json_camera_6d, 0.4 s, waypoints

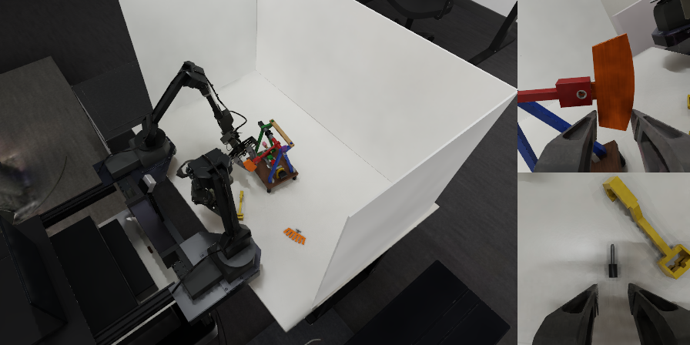R -149 129 1365, 27 30 91, 71 58 -40, 27. L -28 -24 1370, 49 71 -51, -75 64 17, 30. Camera 1231, 0 -58 -81
{"right": {"position": [-0.149, 0.129, 1.365], "rotation": [0.648, -0.760, 0.058, 0.711, 0.576, -0.403], "gripper": 0.027}, "left": {"position": [-0.028, -0.024, 1.370], "rotation": [-0.442, -0.297, -0.846, -0.751, 0.639, 0.167], "gripper": 0.030}}

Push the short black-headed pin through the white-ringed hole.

{"right": {"position": [-0.138, 0.141, 1.396], "rotation": [0.651, -0.757, 0.059, 0.707, 0.576, -0.409], "gripper": 0.028}, "left": {"position": [-0.028, -0.024, 1.370], "rotation": [-0.442, -0.297, -0.846, -0.751, 0.639, 0.167], "gripper": 0.000}}
